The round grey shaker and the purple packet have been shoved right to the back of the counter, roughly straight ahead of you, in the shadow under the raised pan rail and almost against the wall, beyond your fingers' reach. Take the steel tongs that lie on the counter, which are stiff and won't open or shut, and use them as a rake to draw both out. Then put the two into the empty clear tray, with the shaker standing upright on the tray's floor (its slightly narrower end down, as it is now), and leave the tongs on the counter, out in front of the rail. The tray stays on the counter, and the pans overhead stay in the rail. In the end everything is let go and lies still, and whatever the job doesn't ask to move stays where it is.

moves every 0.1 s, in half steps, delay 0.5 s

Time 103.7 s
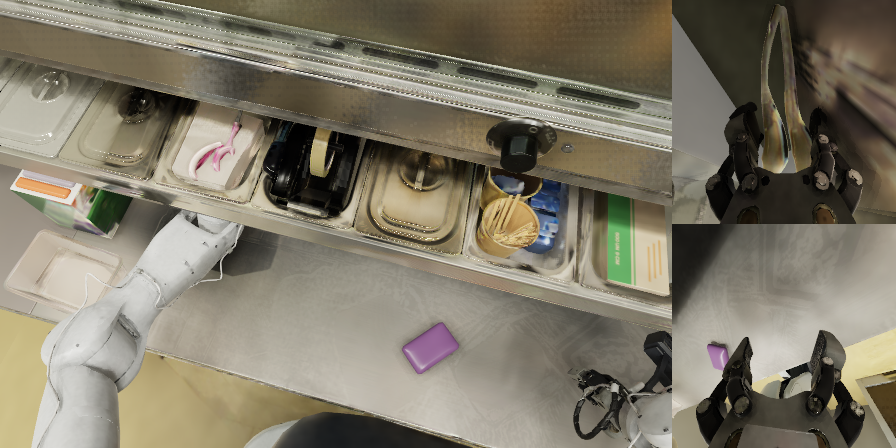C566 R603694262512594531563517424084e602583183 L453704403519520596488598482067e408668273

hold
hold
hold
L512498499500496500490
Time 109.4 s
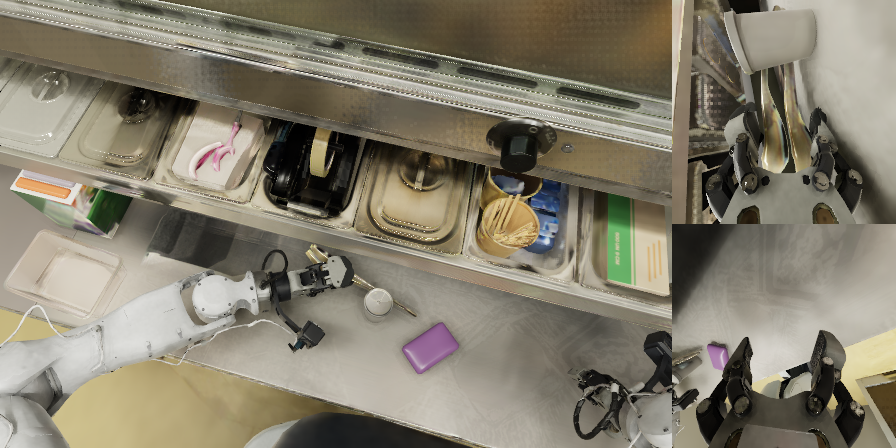C566 R603694262512594531563517424084e602583183 L505704315595520524478597504067e384661259

L498500486
L499502490
L500502494
hold
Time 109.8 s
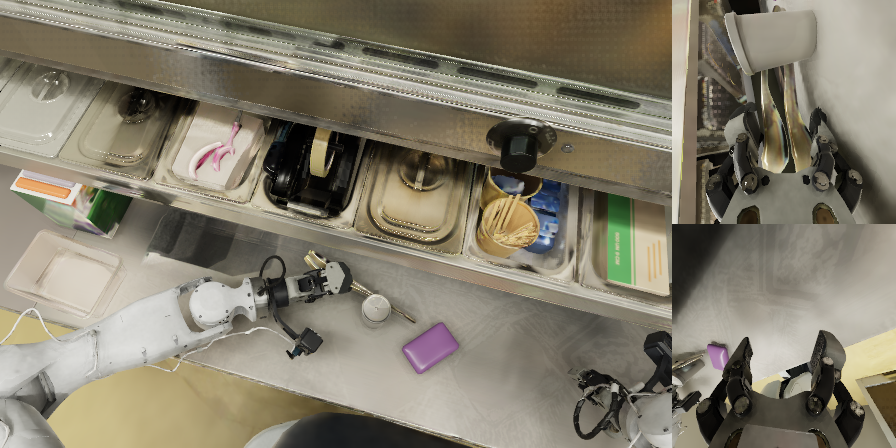C566 R603694262512594531563517424084e602583183 L504704312595520524478597504067e382660258

hold
hold
hold
hold
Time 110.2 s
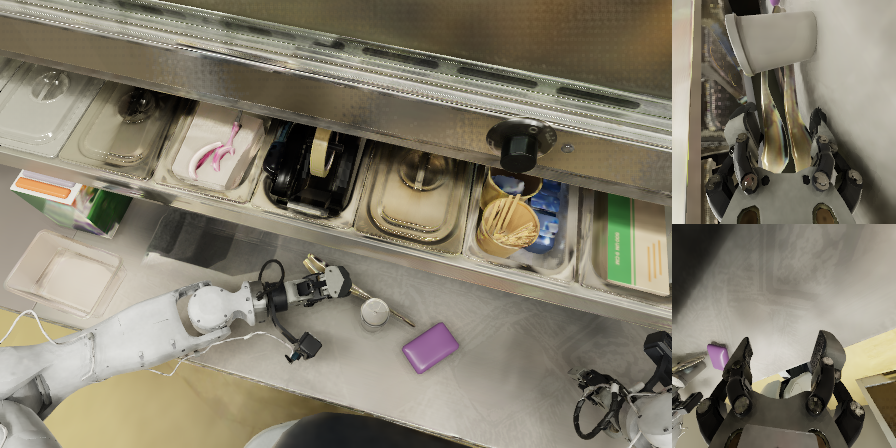C566 R603694262512594531563517424084e602583183 L504704310595520524478597504067e381660257

hold
L485494514
L472490528498496501490
L451486540497488503490
L437486535493482504490
L445490525493484504490
L443492513493484504490
L434492507488478503490
L433496505489478505490
